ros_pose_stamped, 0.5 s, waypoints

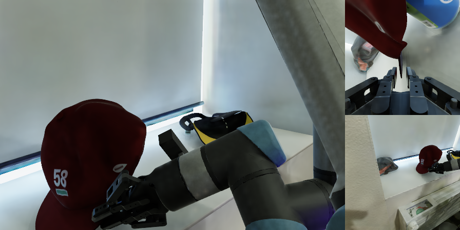R 521 -85 61, 85 21 -48, -32 -52 -79, 18. Camera 196 475 411, 34 -90 -27, -94 -35 0
pose: {position: {x: 0.5212, y: -0.0850, z: 0.0607}, orientation: {x: -0.777, y: 0.371, z: -0.391, w: 0.323}}
gripper: {position: 0.0184}

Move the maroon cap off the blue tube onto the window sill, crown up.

pose: {position: {x: 0.5247, y: -0.0850, z: 0.0620}, orientation: {x: -0.777, y: 0.370, z: -0.396, w: 0.322}}
gripper: {position: 0.0003}
